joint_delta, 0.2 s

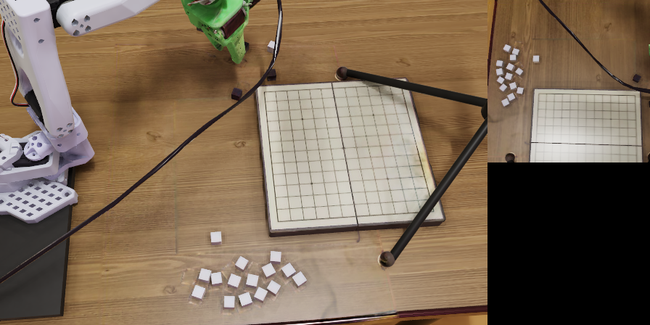R joints -34 11 0 68 -80, 203 131 53, 14 10 -98, -66 75 -1, 23. Camera 190 -262 526, 4 45 -89, 100 -8 0

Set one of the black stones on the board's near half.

R482611344553532499
